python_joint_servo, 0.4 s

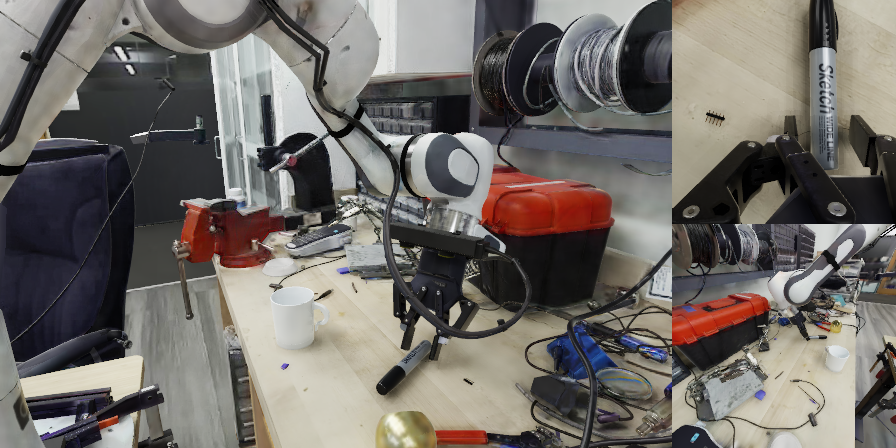R joints 0 41 8 -93 -16 105 -15, 555 21 19, -44 -25 -86, -50 86 1, 44. Camera 227 -482 394, 35 90 -28, 93 -37 -4
arm.servo_j([0.006, 0.709, 0.145, -1.625, -0.284, 1.832, -0.267])
arm.gripper.move(0.044)

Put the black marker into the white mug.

arm.servo_j([0.004, 0.695, 0.147, -1.651, -0.284, 1.852, -0.252])
arm.gripper.move(0.002)
